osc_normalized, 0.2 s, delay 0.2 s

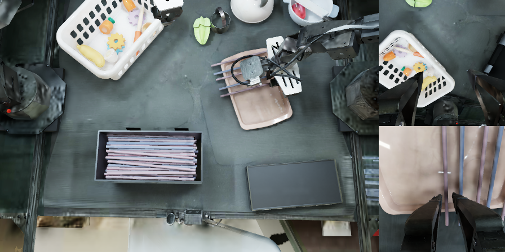R 44 -205 36, -3 13 -99, 97 26 0, 12. L 116 65 280, 1 0 -100, -96 -27 -1, 61. Camera -250 -8 838, 21 3 -98, 1 -100 -3

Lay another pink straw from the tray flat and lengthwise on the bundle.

[-0.001, -0.004, 0.003, 0.000, 0.000, 0.000, 0.61, 0.000, 0.000, 0.000, 0.000, 0.000, 0.000, -0.98]
